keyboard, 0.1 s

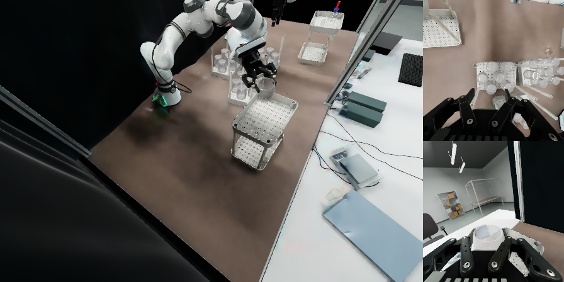R 193 454 576, 32 19 -93, -93 23 -27, 68. L 424 554 1394, -4 98 -18, -58 -17 -80, 79. Camera 861, -6 82 57, 100 7 0

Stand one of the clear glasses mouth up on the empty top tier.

R> a2 f8 s26 k1 e1 j3 x40 L> d2 f23 w7 i3
